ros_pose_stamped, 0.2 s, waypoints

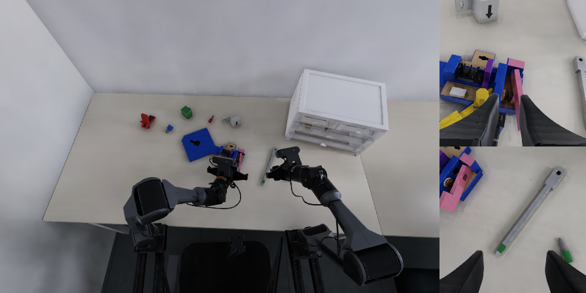R 242 -201 153, 43 23 -88, 25 -96 -13, 52. L 279 -18 110, 78 -29 -55, -23 -96 17, 17. Camera -93 13 992, 46 2 -89, 3 -100 -1
right_pose: {position: {x: 0.2421, y: -0.2010, z: 0.1532}, orientation: {x: -0.962, y: -0.109, z: -0.231, w: 0.092}}
right_gripper: {position: 0.0521}
left_pose: {position: {x: 0.2792, y: -0.0175, z: 0.1099}, orientation: {x: 0.878, y: -0.065, z: 0.455, w: 0.132}}
left_gripper: {position: 0.0171}

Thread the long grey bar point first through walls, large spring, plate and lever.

right_pose: {position: {x: 0.2580, y: -0.1691, z: 0.1478}, orientation: {x: -0.953, y: -0.082, z: -0.254, w: 0.141}}
right_gripper: {position: 0.0528}
left_pose: {position: {x: 0.2918, y: -0.0127, z: 0.1294}, orientation: {x: 0.883, y: -0.080, z: 0.424, w: 0.186}}
left_gripper: {position: 0.0172}
